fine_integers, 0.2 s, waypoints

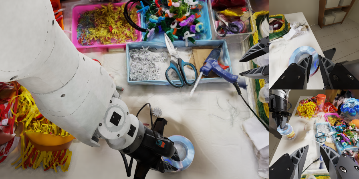R 404 -273 212, 0 67 -74, 100 0 0, 32. L 184 -108 121, -23 -66 -72, -94 34 0, 16. Camera 93 -20 812, 37 2 -93, 5 -100 0
40413,-27313,21239,-17971,-17902,-6837,3229,18438,-10786,12133,14067,-20071,5751,1569

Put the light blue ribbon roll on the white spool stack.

40415,-27257,21262,-18007,-17834,-6888,3316,18450,-10787,12137,14076,-20105,5691,0
